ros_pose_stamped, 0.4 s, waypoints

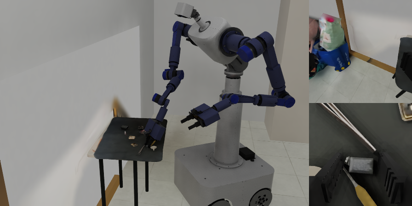R 475 96 17, 46 5 -89, 12 -99 1, 33. L 379 429 279, 93 -1 -36, -2 -100 -3, 82. Camera 1007 1675 898, -32 -88 -34, -94 34 0
right_pose: {position: {x: 0.4755, y: 0.0958, z: 0.0167}, orientation: {x: -0.969, y: -0.061, z: -0.239, w: 0.012}}
right_gripper: {position: 0.0335}
left_pose: {position: {x: 0.3789, y: 0.4287, z: 0.2787}, orientation: {x: -0.824, y: 0.018, z: -0.566, w: 0.008}}
left_gripper: {position: 0.0820}

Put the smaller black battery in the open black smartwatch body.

right_pose: {position: {x: 0.4756, y: 0.0962, z: 0.0167}, orientation: {x: -0.969, y: -0.062, z: -0.238, w: 0.013}}
right_gripper: {position: 0.0328}
left_pose: {position: {x: 0.3789, y: 0.4287, z: 0.2787}, orientation: {x: -0.825, y: 0.019, z: -0.565, w: 0.009}}
